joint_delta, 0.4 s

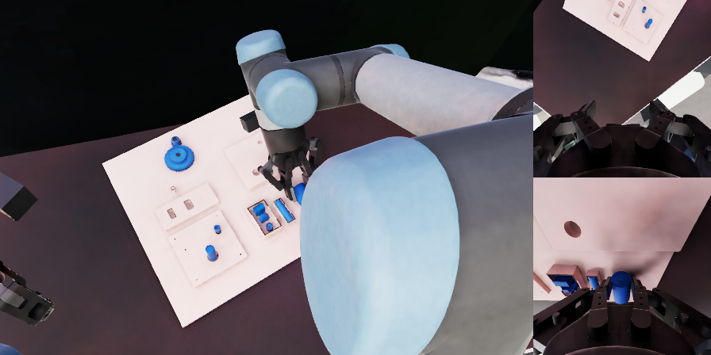R joints -179 -59 96 -98 -99 -16, 500 -150 33, -47 -16 -87, 33 -94 0, 31. L joints -204 -116 117 -89 -91 19, 328 248 289, -3 0 -100, -68 -74 2, 85. Camera 154 2 753, 47 -11 -88, -23 -97 0

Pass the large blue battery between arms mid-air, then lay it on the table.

R500492495513500500469
